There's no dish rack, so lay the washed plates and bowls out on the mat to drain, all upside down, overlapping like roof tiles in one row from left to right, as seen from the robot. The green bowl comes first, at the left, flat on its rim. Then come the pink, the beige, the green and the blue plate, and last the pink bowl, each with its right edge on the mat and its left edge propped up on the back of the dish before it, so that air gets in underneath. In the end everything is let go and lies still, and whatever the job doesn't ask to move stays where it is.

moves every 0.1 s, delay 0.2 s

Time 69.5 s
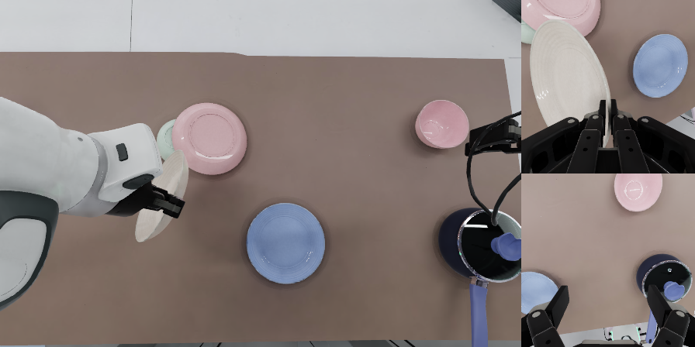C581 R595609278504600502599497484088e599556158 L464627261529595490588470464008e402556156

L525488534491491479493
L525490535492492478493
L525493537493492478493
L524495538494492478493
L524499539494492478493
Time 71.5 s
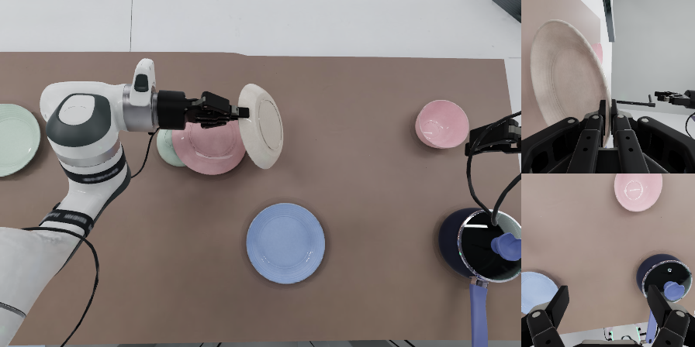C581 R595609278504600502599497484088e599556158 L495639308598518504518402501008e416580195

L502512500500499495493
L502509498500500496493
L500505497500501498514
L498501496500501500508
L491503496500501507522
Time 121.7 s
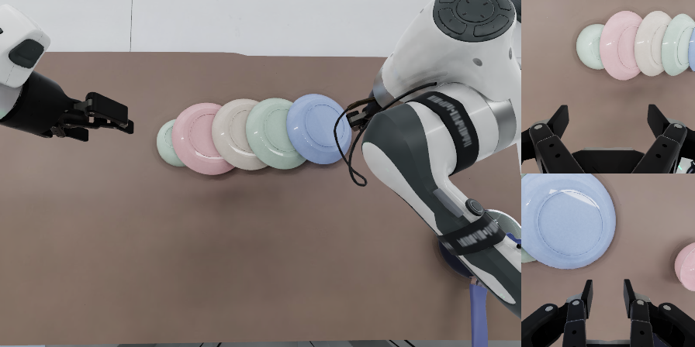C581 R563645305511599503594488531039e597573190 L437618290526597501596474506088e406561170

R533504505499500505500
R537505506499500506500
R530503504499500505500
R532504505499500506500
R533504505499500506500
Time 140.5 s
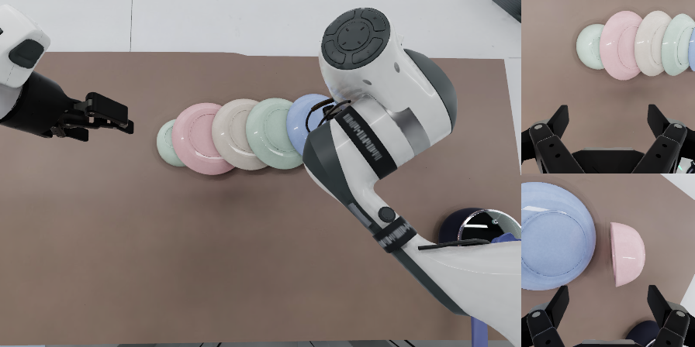C581 R558645312538592513587460529088e585579195 L437618290526596501596474506088e406561170

hold
R500499502
hold
hold
hold
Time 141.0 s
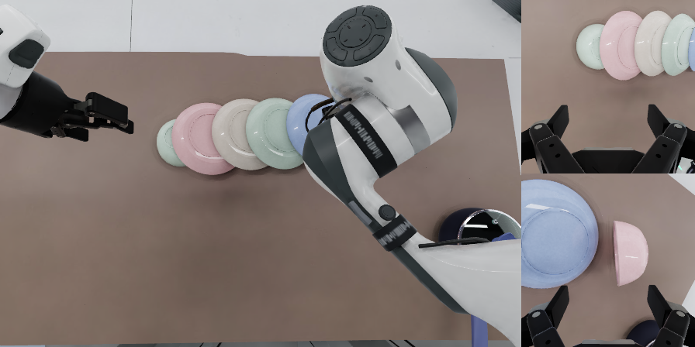C581 R558646311537592512587461529088e585580195 L437618290526596501596474506088e406561170

hold
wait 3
R505494497499502501500
R508488495499505502500
R521485490499507504500
R533485486499509505500
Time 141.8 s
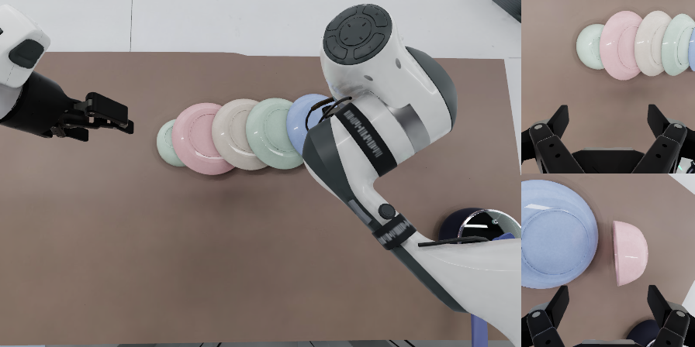C581 R558645311537592511588461529088e585580195 L437618290526596501596474506088e406561170

R530489487500507504500
R537491482500507503500
R540494477500507502500
R537496476500506502500
R538496476500506502500
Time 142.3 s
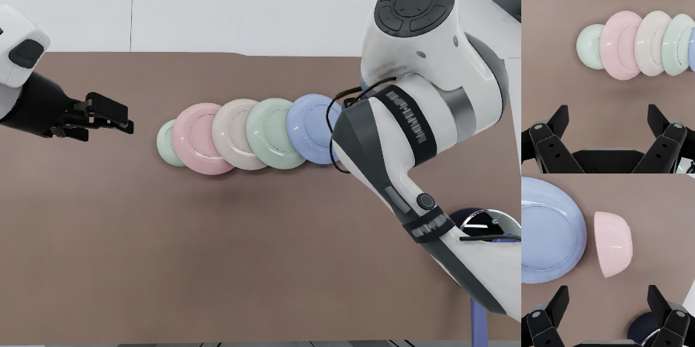C581 R567642310533594506592467521088e589577194 L437618290526596501596474506088e406561170

R535497477501505502500
R531498479501504502500
R527498480501504502500
R522499482501503502500
R516499484
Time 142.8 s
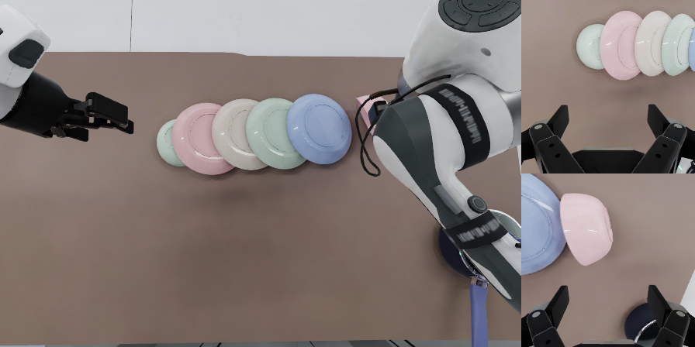C581 R579640305530595503594470514088e594572189 L437618290526596501596474506088e406561170

R517496484502504502500
R519492482502506503500
R517493484502506502500
R513494486502504501500
R507498488
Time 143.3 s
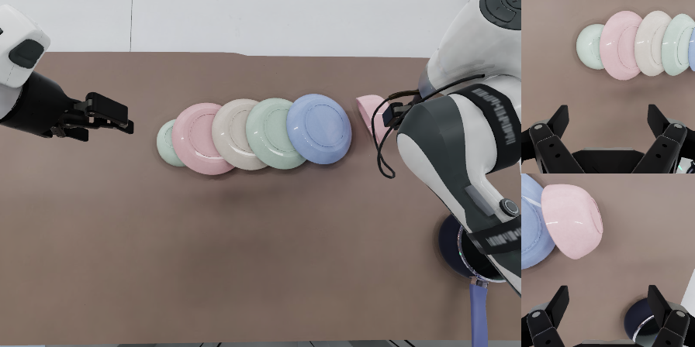C581 R585639303527596501596473509088e596570186 L437618290526596501596474506088e406561170

R503501489
R502502489
R502502490
R503502490
R503504490
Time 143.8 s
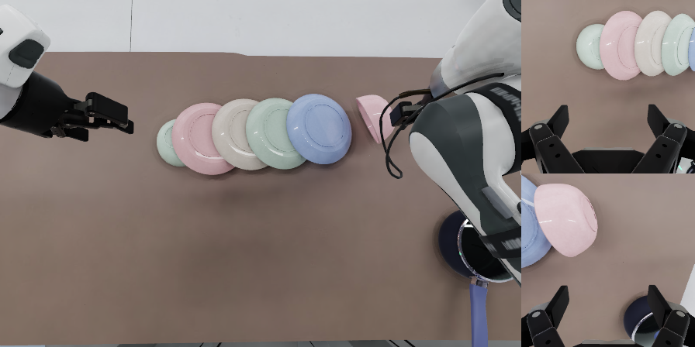C581 R587637302526597501596474508088e597568185 L437618290526596501596474506088e406561170

R502507491
R500508495
R498507498
R498504501
R498501502
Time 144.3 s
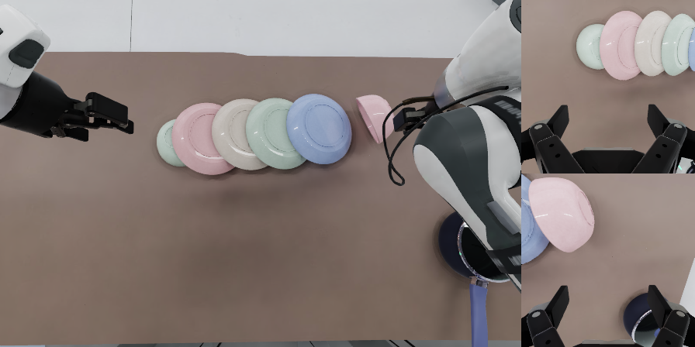C581 R588637299526596502596474506088e598566181 L437618290526596501596474506088e406561170

R499499503
R500499503
R500499503
R500499503
R499499503
R499499503
R499499503
R500500503
R500501502
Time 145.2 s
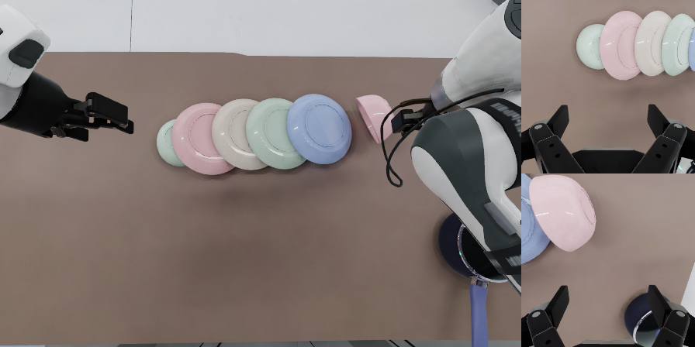C581 R587638299526596502596474506088e598566181 L437618290526596501596474506088e406561170

R500501502
R500502502
R500502502
hold
hold
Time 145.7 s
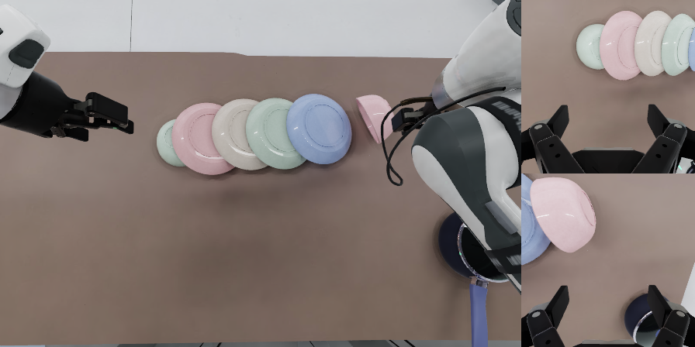C581 R587638299526597502596474506088e598566181 L437618290526596501596474506088e406561170

hold
R500498498
R500498498
R501499498
R501499498
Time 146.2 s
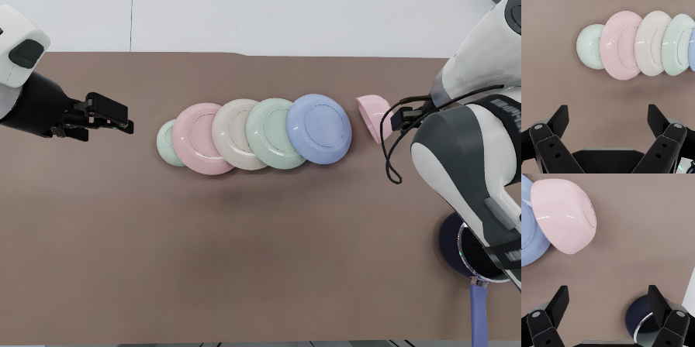C581 R587638300526597502596474506088e598567182 L437618290526596501596474506088e406561170

hold
hold
R494499500500499497488
R487500500500498493488
R477501502501496488477
R469502505502495483488
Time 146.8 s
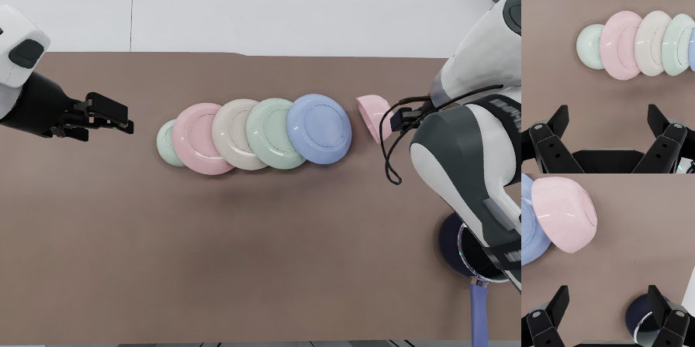C581 R586638299526596501596474507082e597567182 L437618290526597501596474506088e406561170

R462506508504494480476
R458509511504493478487
R459512513505493477479
R461514515505493476490
R465516517506493476491
